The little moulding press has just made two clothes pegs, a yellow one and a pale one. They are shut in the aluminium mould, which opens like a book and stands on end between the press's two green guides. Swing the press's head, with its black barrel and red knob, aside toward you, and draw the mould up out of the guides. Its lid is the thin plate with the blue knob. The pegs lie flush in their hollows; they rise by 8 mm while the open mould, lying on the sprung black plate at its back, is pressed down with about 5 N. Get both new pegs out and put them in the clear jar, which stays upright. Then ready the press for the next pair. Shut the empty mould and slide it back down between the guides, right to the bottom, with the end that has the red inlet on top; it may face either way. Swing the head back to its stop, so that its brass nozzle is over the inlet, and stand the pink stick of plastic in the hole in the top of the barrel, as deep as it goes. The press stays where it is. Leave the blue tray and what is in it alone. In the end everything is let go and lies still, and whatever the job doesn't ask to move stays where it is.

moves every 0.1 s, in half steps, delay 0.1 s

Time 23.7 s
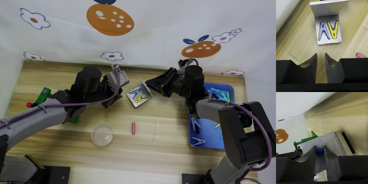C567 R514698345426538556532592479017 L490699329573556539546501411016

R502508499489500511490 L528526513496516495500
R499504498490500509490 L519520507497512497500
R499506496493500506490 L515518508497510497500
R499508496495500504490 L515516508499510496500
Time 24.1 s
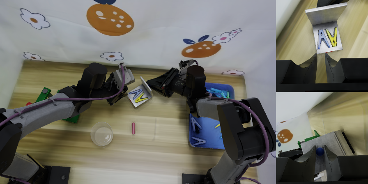C567 R514699345425537555528593477017 L493700331576555536542501409016

R497512497 L513518509497510497500
R497512497 L512520507497508497500
R499514496 L513520509497508497500
R499512496 L508520508495508497500
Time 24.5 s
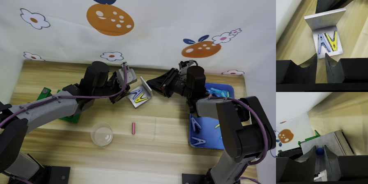C567 R514700345424536554527593476017 L496702332578553533539501408016

R499512496 L506518507495506497500
R499512496 L504514505495506497500
R499512496 L499514504
R501512496 L499514502
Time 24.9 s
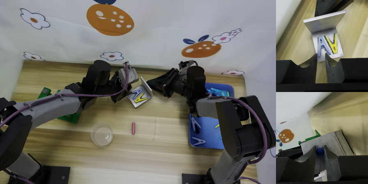C567 R514700345424536554527593476017 L497702333579553532537501407016

R501512496 L496516501
R501512496 L497516503
R501510496 L497516503
R501510496 L496512501
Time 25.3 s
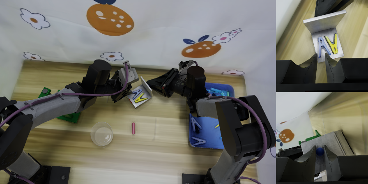C567 R514700345424536554526593476017 L497703333579553531537499407016

R501510496 L498504501
R501510496
R501510496
R501510496
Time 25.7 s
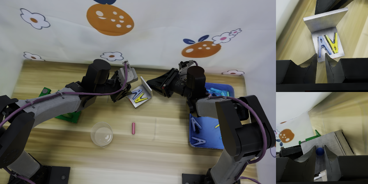C567 R514700345424536554526593476017 L497703333579553530536498407016

R501510496
R501510496
R501510496
R501510496 L501508502
R501510496 L501514504
R501510496 L499524504501502502500
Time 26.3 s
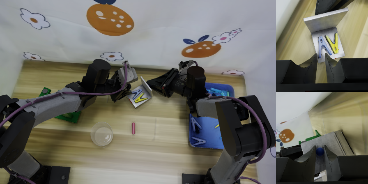C567 R514700345424535554526593476017 L497704334580553530536499407016

R501510496 L499532504501504502500
R501510496 L501538502
R501510496 L499540498
R501510496 L498534494
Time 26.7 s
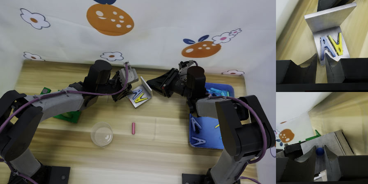C567 R514700345424535554526593476017 L498709336580552530535500406016

R501510496 L495528491
R501510496 L492522488495502504500
R501510496 L492518488
R501510496 L492514488
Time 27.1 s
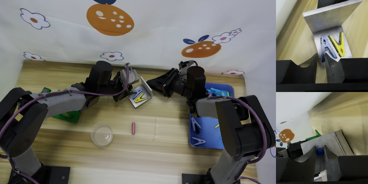C567 R514700345424535554526593476017 L498710336580552529534500406016

R501510496 L494514487
R501510496 L492514488
R501510496 L493514490
R501508496 L493514490
R501508496 L495512491
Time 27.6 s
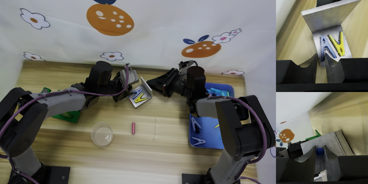C567 R514700345424535554526593476017 L498711336580552529534500406016

R501508496 L496510493499500502490
R501508496 L496510493497500503490
R501508496 L495510495
R501508496 L495508497
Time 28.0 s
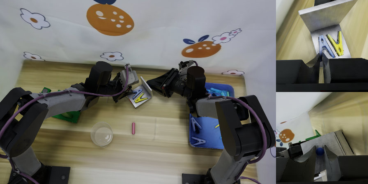C567 R514700345424535554526593476017 L498711335581552528533499406005

R501508496 L495508497
R501508496 L495508497
R501508496 L495508497
R501508496 L496506499
R501508496 L498500499500498500500
R501508496 L498492501502498499500
R501508496 L499482502504498499500
R501508496 L501472504505498496500
R501508496 L504454505510498493500
R501508496 L507438509514498490500
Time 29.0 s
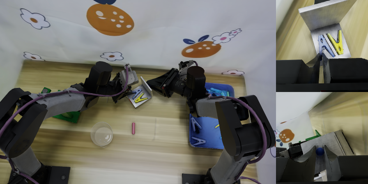C567 R514700345424535554526593476017 L497711334580553528534499406005

R501508498 L504420507514500490500
R506508498 L506400507516500491500
R509508502 L496388487512500505500
R509508504 L490386472507502517500
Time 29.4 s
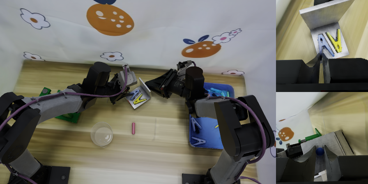C567 R512700344423535553526594476017 L492708330576560527536497407005

R509508502 L494380471508504521500
R509508502 L503372481514504519500
R509508502 L516388504520504505500
R509508504 L513400501519502507500
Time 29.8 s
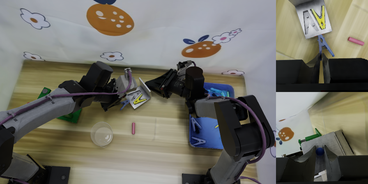C567 R512700344423535553526594476017 L486700319561577520534496406005

R509508502 L501410481509502516500
R509508502 L512414490512502507500
R509508502 L515408496516502504500
R509508504 L503410481510500512500
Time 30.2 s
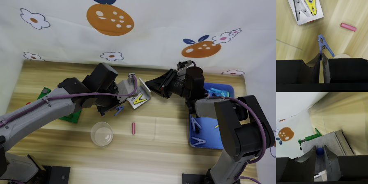C567 R512700344423535553526594476017 L480697312546587514534497406005

R509508504 L511420487510500506500
R509508504 L514418490512500505500
R509508502 L501420475505496511500
R509508502 L512430484507496504500
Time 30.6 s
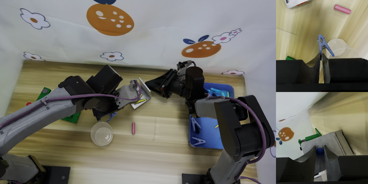C567 R512700344423535553526594476017 L473691303528596507532497405005

R509508502 L517442487507496502500
R509508504 L509450481504494507500
R509508504 L511458478502494508500
R509508502 L517468485503494503500
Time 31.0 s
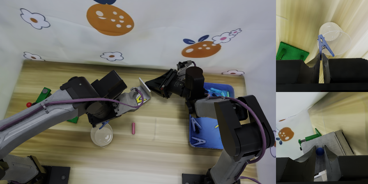C567 R512700344423535553526594476017 L469687296514599503531498405004

R509508502 L518474491504494501500
R509508502 L521476492504494499500
R509508502 L526476495505494496500
R509508504 L527476499505494495500
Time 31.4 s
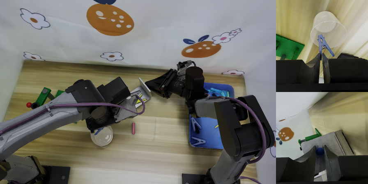C567 R512700344423535553526594476017 L466687292506600500532498405004

R509508502 L527476499504494493500
R509508502 L531476506508494490500
R509508504 L532476504508496490500
R509508504 L529478500506496492500
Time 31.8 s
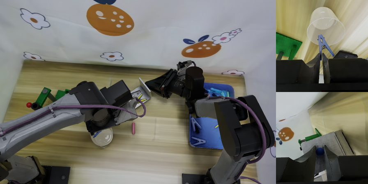C567 R512700344423535553526594476017 L465687290502600499532499405004

R509508502 L529478500504496493500
R509508502 L533478505505496488500
R509508504 L536478511508496485500
R509508504 L537478513508496483500
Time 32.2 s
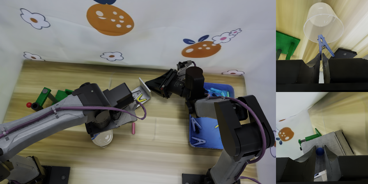C567 R512700344423535553526594476017 L464687289499600498533498405004

R509508502 L536476511508496483500
R509508502 L534476511508496483500
R509508502 L534476511508496483500
R509508504 L527480509506496486500
R509508504 L521486507506498490500
